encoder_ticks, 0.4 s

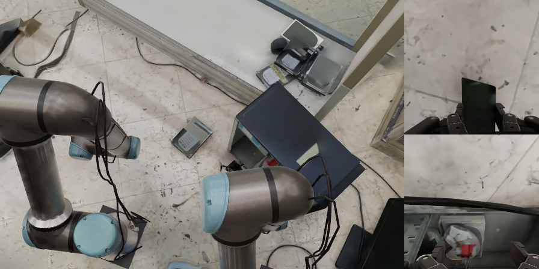R joints 118 -50 145 -205 -119 53, 366 -82 117, 50 -29 -82, 50 87 0, 87. L joints 102 -54 140 -176 -90 55, 338 493 53, 0 0 -100, 68 74 1, 45. Camera 69 1 1436, 28 10 -96, 34 -94 0
3390,1479,3693,-281,696,2649,87,3214,1435,3641,45,1024,2678,45

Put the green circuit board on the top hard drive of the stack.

3390,1479,3693,-281,696,2649,87,2961,1430,3568,123,1024,2295,5
